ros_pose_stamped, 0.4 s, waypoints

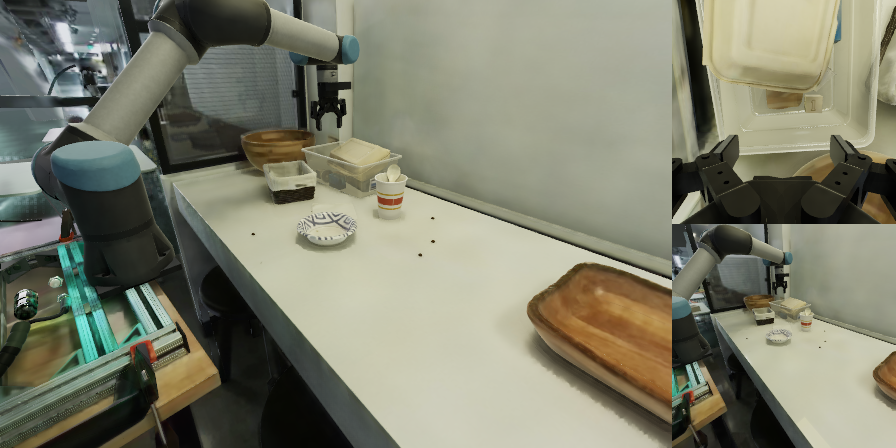R 760 282 185, -1 -2 -100, -99 12 0, 81. Camera -59 -671 395, 59 67 -44, 74 -67 -2
pose: {position: {x: 0.7605, y: 0.2820, z: 0.1850}, orientation: {x: 0.665, y: -0.747, z: 0.006, w: 0.010}}
gripper: {position: 0.0814}

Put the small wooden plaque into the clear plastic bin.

pose: {position: {x: 0.7598, y: 0.2867, z: 0.2158}, orientation: {x: 0.665, y: -0.747, z: 0.006, w: 0.006}}
gripper: {position: 0.0845}
